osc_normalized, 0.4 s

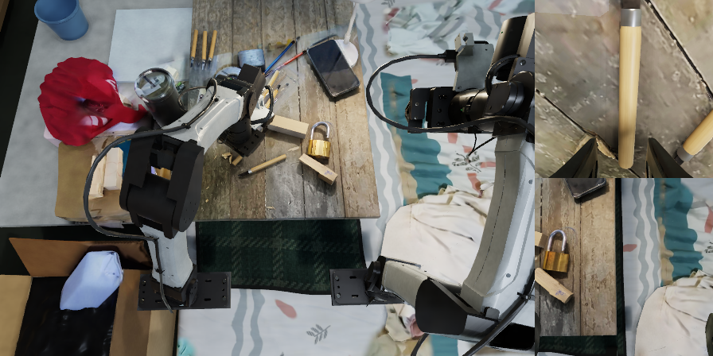R 274 -270 314, 49 -2 -87, -3 -100 1, 98. L 339 88 40, 1 3 -100, -64 -77 -2, 30. Camera -14 23 824, 33 0 -95, -2 -100 -1

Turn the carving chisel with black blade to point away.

[0.000, 0.000, 0.000, 0.000, 0.000, 0.000, -1.00, 0.000, 0.001, -0.006, 0.001, 0.001, -0.005, 0.39]
